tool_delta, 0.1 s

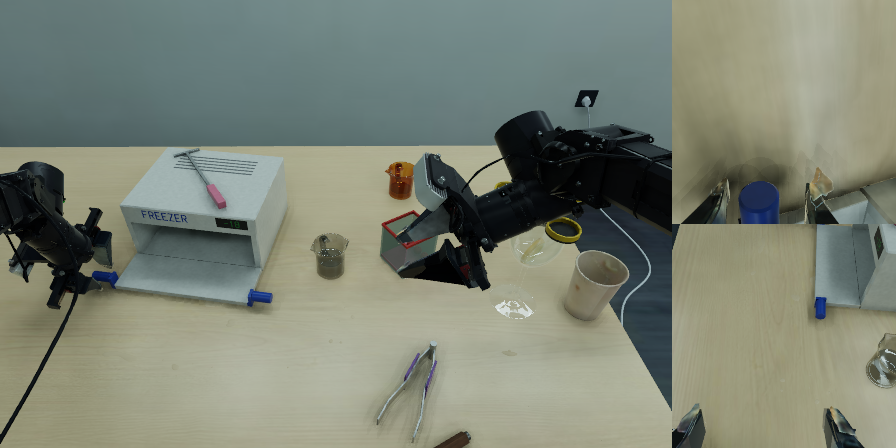R 90 403 416, -83 56 5, 6 0 100, 61. L -401 585 551, 6 94 34, 15 -34 93, 39. Camera 605, 0 65 76, 100 0 0

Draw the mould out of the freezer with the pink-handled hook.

R500500500500500500502 L500498497501500499501
